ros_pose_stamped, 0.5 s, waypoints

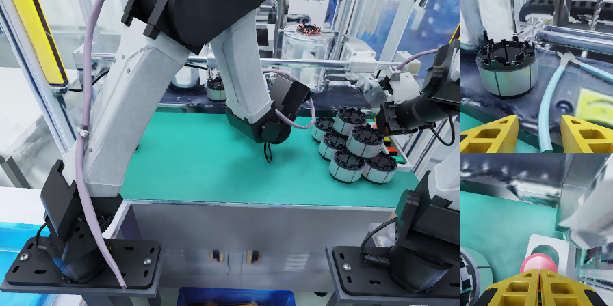R 341 -322 14, 68 6 -73, 16 -98 7, 0. L 413 9 17, 90 38 -20, 40 -92 3, 31. Camera -208 29 376, 77 0 -64, 2 -100 2
right_pose: {position: {x: 0.3408, y: -0.3222, z: 0.0138}, orientation: {x: 0.926, y: 0.089, z: 0.366, w: 0.004}}
right_gripper: {position: 0.0000}
left_pose: {position: {x: 0.4133, y: 0.0086, z: 0.0172}, orientation: {x: -0.757, y: -0.166, z: -0.621, w: 0.116}}
left_gripper: {position: 0.0309}

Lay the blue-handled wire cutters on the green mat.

right_pose: {position: {x: 0.3390, y: -0.3212, z: 0.0102}, orientation: {x: 0.930, y: 0.088, z: 0.358, w: 0.002}}
left_pose: {position: {x: 0.4186, y: 0.0086, z: 0.0140}, orientation: {x: -0.762, y: -0.170, z: -0.616, w: 0.105}}
left_gripper: {position: 0.0296}
